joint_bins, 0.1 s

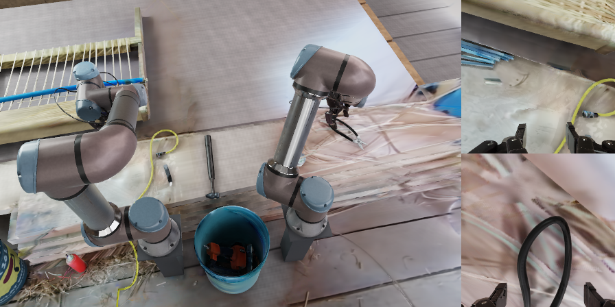R joints 57 -56 107 -133 -118 113, 463 -574 66, -37 -33 -87, 61 -79 4, 87. L joints 93 -92 120 -118 -90 163, 423 435 250, 0 0 -100, 36 -93 0, 49. Camera -491 78 1363, 55 -7 -83, -13 -99 0

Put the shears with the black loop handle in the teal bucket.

128 130 128 126 128 128 254 128 128 128 128 128 128 146
